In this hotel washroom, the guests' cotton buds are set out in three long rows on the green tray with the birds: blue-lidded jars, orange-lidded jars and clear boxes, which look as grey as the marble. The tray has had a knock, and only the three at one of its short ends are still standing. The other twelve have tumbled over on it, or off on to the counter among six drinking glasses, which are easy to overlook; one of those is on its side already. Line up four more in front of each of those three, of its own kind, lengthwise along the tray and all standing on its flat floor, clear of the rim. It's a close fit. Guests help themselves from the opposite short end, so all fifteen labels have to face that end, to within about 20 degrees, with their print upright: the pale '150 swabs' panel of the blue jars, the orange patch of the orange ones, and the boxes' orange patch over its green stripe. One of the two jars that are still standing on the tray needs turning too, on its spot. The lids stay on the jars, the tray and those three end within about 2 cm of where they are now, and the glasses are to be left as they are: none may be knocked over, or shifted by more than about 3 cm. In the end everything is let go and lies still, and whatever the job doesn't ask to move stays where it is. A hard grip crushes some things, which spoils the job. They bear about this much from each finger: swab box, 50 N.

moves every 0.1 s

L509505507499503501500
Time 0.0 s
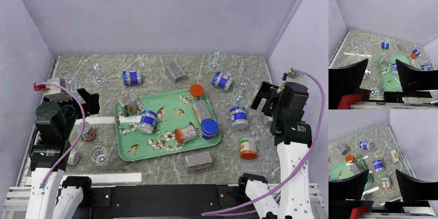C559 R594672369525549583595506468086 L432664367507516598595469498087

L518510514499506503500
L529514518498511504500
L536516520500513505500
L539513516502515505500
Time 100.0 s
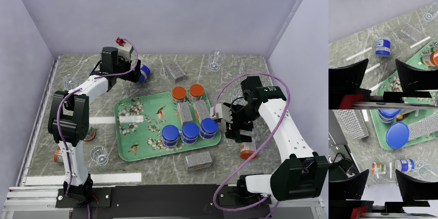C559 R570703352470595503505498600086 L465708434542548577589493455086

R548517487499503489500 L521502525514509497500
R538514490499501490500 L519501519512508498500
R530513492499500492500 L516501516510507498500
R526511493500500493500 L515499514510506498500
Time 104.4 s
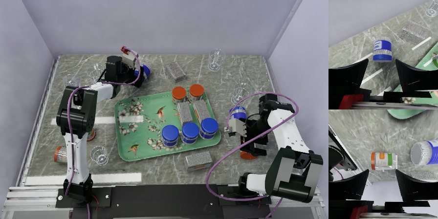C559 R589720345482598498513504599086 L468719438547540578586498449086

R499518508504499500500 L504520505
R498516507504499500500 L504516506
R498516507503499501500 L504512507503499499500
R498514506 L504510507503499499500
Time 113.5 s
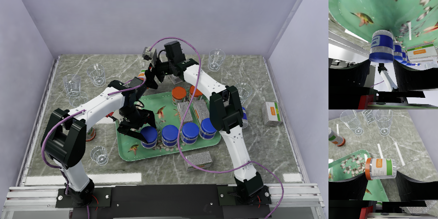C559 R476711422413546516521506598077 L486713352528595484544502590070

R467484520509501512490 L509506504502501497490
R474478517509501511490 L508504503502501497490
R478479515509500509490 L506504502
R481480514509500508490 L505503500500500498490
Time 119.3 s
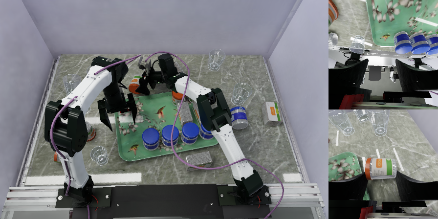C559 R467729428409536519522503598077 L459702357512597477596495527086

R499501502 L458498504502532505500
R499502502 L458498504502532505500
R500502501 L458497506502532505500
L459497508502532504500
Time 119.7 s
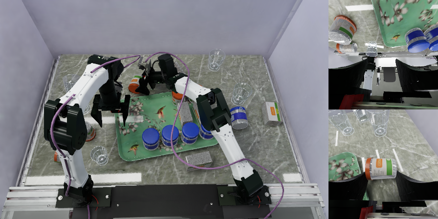C559 R467729428408535519521502598077 L450702358504597478600496499086

L459496509502532504500
L459496509502532504500
L459494509501532505500
L460492509501532505500
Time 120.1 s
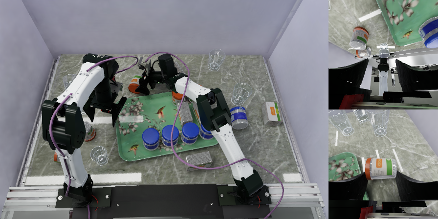C559 R466729428408535519521502598077 L440703361496598480596498472086

L460490509501533505500
L461488509501533505500
L462488507500533505500
L463488506499532506500
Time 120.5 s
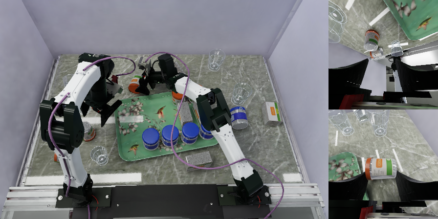C559 R467729428408535519521502598077 L431702363488598481584499445086

L464491504499532506500
L464495502498531506500
L467499498498531506500
L469501498500531505500
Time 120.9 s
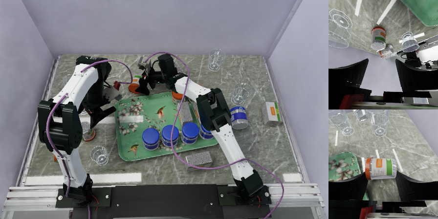C559 R467729428408535519521502598077 L423704363480596481565498424086

L475502499501529505500
L480502501502526505500
L485499504503519504500
L488500503503516504500
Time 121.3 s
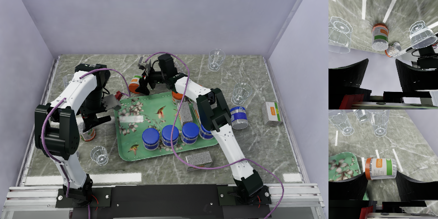C559 R467729428408535519521502598077 L419707362475595484547498412086

L490499503503514504500
L491499501503512504500
L493498501502511504500
L494499501502509503500
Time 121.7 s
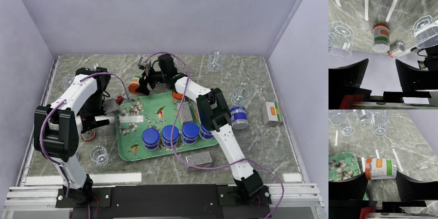C559 R467729428408535519521502598077 L417710362472595486538497408086

L495500500501508504500
L495498499502506503500
L495495500502504503500
L495493500503503503500
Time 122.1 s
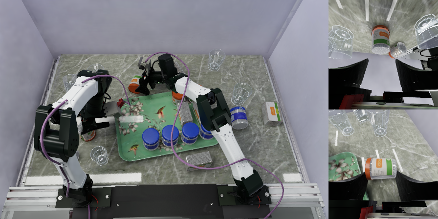C559 R467729428408535519521502598077 L417711362471595486535497406086

L495491500503503503500
L495491499503502503500
L495491499502502502500
L496492499502502502500
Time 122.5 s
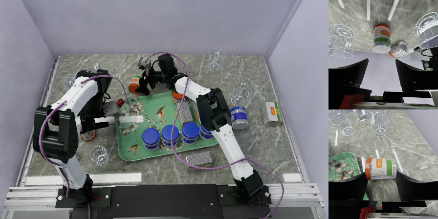C559 R467729428408535519521502598077 L416710362470595488534499406086

L498495499
L498498498
L499500498
hold
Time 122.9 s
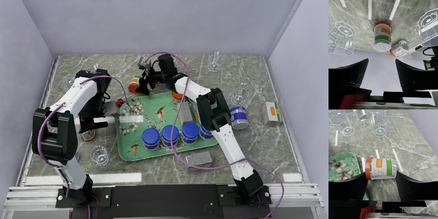C559 R467729428408535519521502598077 L416709362468594490532500405086

hold
hold
R500500500500501500514 L500512502
R500500500500501500510 L500523504499498500500
R500500500500500500510 L501526505
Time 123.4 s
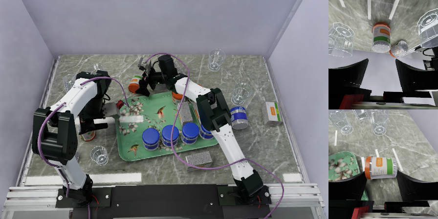C559 R467730428409536520522502597085 L416711362468594489532499405086

R500496501 L501525507
R499492502 L501523507
R498493501 L501521506
R497493500 L501520505
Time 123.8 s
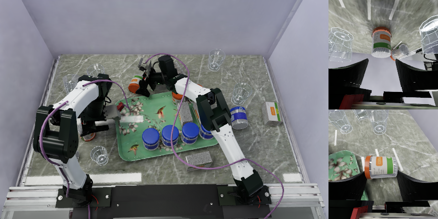C559 R467731428409536520522502597086 L416715362468594489532499405086

R497493500 L501519505
R505479502502499502500 L501518505
R513466503503498503500 L501518505
R512466502503498503500 L501515504
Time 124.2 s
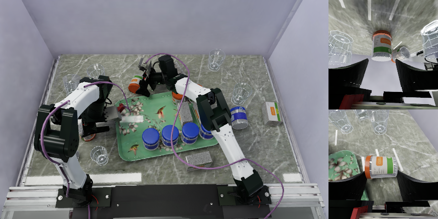C559 R468730428409536520522502598086 L416719362468594489532500405086

R517458499503498503500 L501514504
R519454496503498502500 L501514504
R522451491502498502500 L501514503
R524448490 L501515503
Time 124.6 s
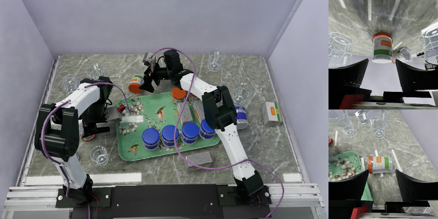C559 R473721429408534520521500598086 L416720363468594489532500405086

R532454489498505498500 L500513502
R539461488495511496500 L500512502
R544469485492515494500 L500512500
R546474485491517493500 L500511499
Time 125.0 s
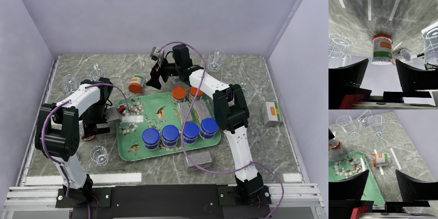C559 R483710425411537526528501596086 L416722362468594489532500405086

R547478485491518493500 L500509499
R549483484490518493500 L500506501499499500500
R550487483490518493500 L501505502
R550488482490518493500 L501505502
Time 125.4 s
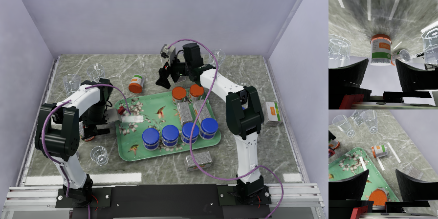C559 R496704422418544536542505591086 L415722362468594489532499405086

R551490481490518493500 L501505502
R551491480490518494500 L501505502
R551493479490518494500 L501505502
R551495478490518494500 L501505502
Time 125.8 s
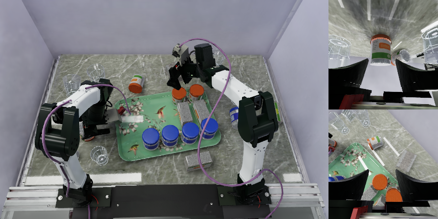C559 R510701417427551545556508583086 L415723362468594488532499405086

R551496477490518494500 L501505502
R550498477490518494500 L501503502
R550499476490518494500 L501501502
R550501476490518494500
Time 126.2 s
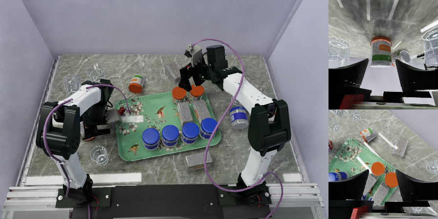C559 R522699413435557551566509574086 L416724362468594487533498405086

R551504474490518494500
R551505473490518494500
R551507473490518494500 L500499501500500500460
R550507473490518494500 L500499501500500500460
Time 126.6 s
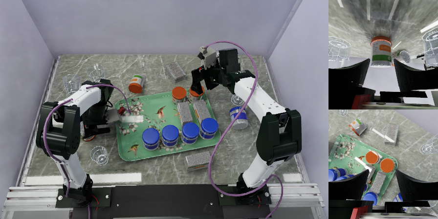C559 R538698407448564557579509561086 L416724362468594488533499406068

R550508472490518494500 L500499501500500500460
R550510471489518494500 L500500501500500500460
R549511470489518495500 L500500501500501500460
R549512470489519495500 L500500501500501500460
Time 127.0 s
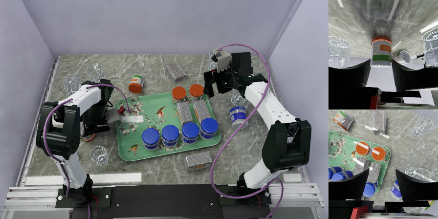C559 R552698402460570560587509548086 L416724362468594488533499406060

R548513469489519495500
R548514469489519494500
R547515469489518494500
R546516468489519494500
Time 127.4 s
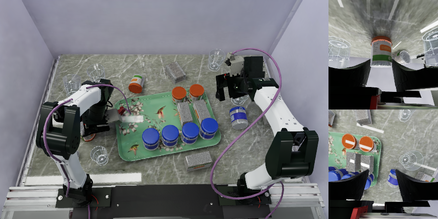C559 R565699396473575561594507533086 L416724362468594488533499406060

R542518470489518495500
R537519471489516495500
R532519474490515496500
R528519476490514496500
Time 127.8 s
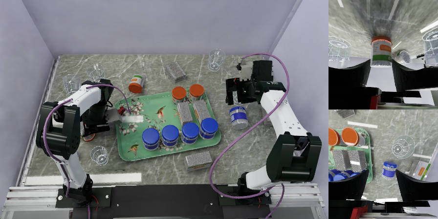C559 R576702391485580558598505519086 L416724362468594488533499406060

R523517478491512497500
R519515480493511497500
R516514482494510497500
R514513483494509498500
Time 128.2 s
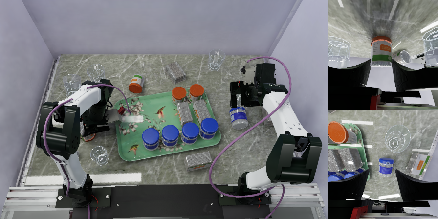C559 R581705388491583555599503512086 L416724362468594488533499406060

R512511485495509498500
R511512486495508498500
R509513486495507498500
R508514486494507498500
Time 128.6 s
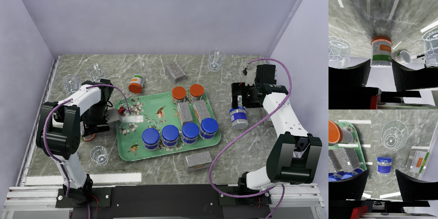C559 R583707387494584554600502508086 L416724362468594488533499405060

R507514486494507498500
R506513487495506499500
R505512487495505499500
R504511488495504499500
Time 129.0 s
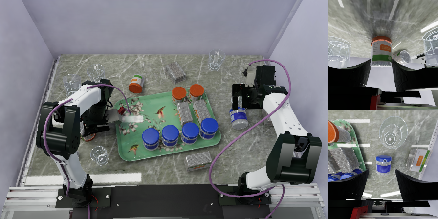C559 R583708386496585553600501506086 L416724362468594488533499405060

R504509490496504499500
R504509490496504499500
R504509490496504499500
R503508491496504500500
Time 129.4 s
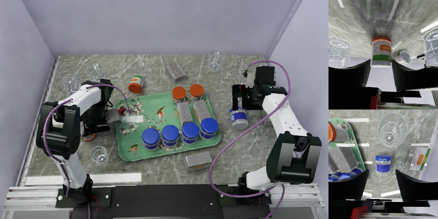C559 R584709385498586552600500504086 L416724362468594488533499405060

R502505493497503500500
R501502496
R501501498
hold
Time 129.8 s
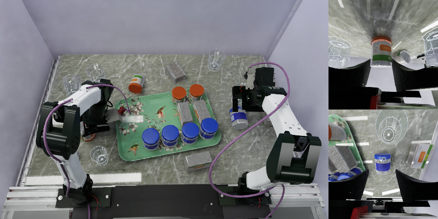C559 R584710384499587550600500502086 L416724362468594488533499405060

hold
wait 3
R500507503502499500500 L500486501501500499490
R501516506504499500500 L501472503503500499490
R501522506503499500500 L504464502503499494490
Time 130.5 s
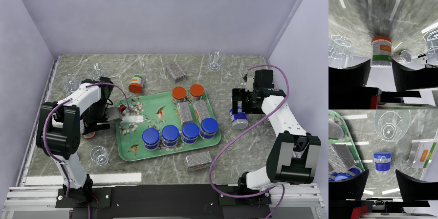C559 R584714382499588548600501501086 L416721365468594490532501405060

R501521509504498500500 L506461497503498489490
R500516513505498500500 L511466493503497482490
R500516514504498500500 L516471492503498477490
R499517512503498500500 L522474494505498474490
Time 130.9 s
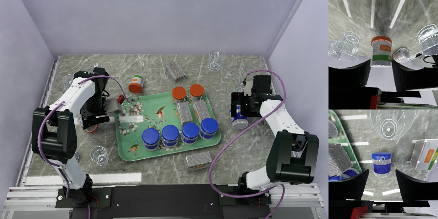C559 R585719382499587549600500501086 L419713367482598495534502406060

R499517512503498500500 L527475497507499472490
R499516510503498500500 L532475501509499470490
R499515510503498500500 L534475505510499469490
R499514510503498500500 L535475509511499469490
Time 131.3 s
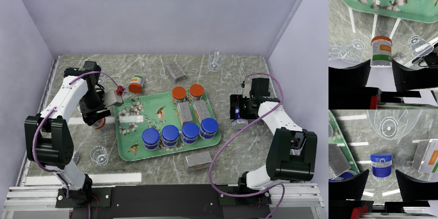C559 R585722382499587550600500501086 L425708368503600502535501406060

R499513510 L537476511512500468490
R499513509 L538477510511500468490
R499512509 L539477510511500467490
R499512509 L539479509511499467490
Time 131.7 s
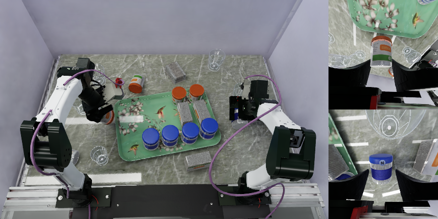C559 R585725382499586550600500501086 L434705370528596508536497407060

R499511509 L540481508510498467490
R499510509 L539483509510498466490
R499509508 L539484509510499466490
R498509507 L538488512510499465490
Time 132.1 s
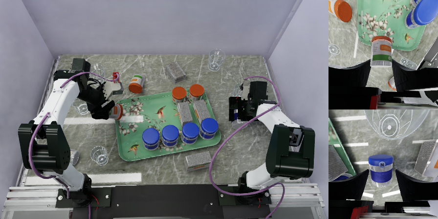C559 R585727383499586551600500501086 L444704374553583516536495407060

R498508506 L537490514510499465490
R498508505 L536497515510500464490
R498508504 L534502516510500464490
R499507504500498500500 L531507516510501464490
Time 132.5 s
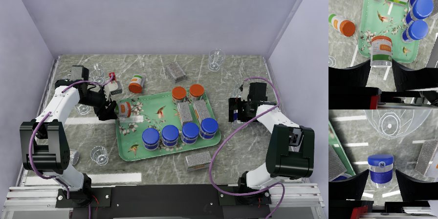C559 R585729382499586551600500501086 L452708377573565521535491407060

R499505504 L528510517510501464490
R499504505 L524513516510502468490
R499504506 L520513514510503472490
R499504506 L515502511510503480490
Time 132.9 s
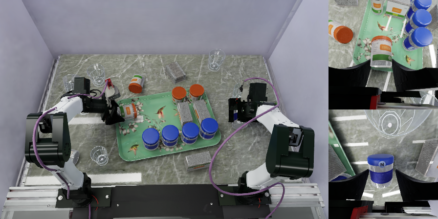C559 R585729382499586550600500501086 L457718380585546524533487407060

R499504506 L511491509509503486490
R499502506 L507485505507503489490
R499500506 L505485501505503491490
R499497506 L505488498502502492490
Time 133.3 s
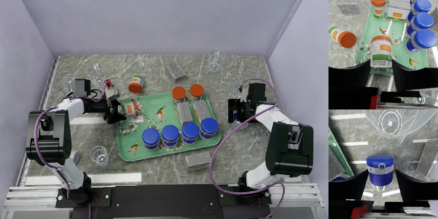C559 R585731382499587549600500501086 L458718382587541525532491406060

R499497505 L504489497501502492490
R499498503 L504496497501502493490
R499498502 L503505496501502493490
R500498502501500500460 L502513496500501495490
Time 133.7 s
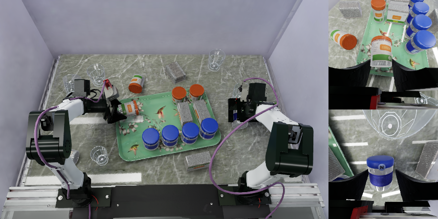C559 R585730383499586550600500502080 L459718382589538526530492405060

R500498501500501500460 L502518496499501496490
R500498501500501500460 L502512497499501497490
R500498501500501500460 L502508499500501497490
R500499501500501500460 L502506498501501497490
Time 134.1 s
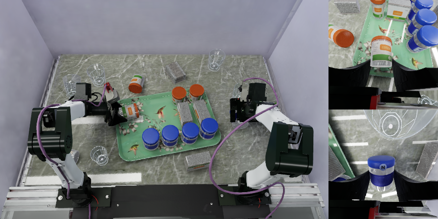C559 R585730383499586551600500502068 L459722382589538525530492405060

R501499501500501500460 L502507497500501497490
L502508496499501497490
L502508496499501497490
L502506496499501497490
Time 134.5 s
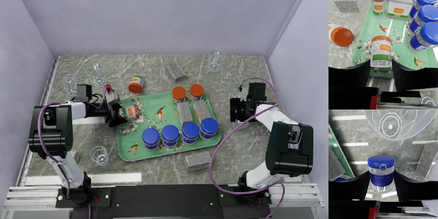C559 R585730383499586551600500502068 L459725383589538526530492405060

L502506496499501497490
L502506496499501497490
L502504496499501497490
L502502495499501497490
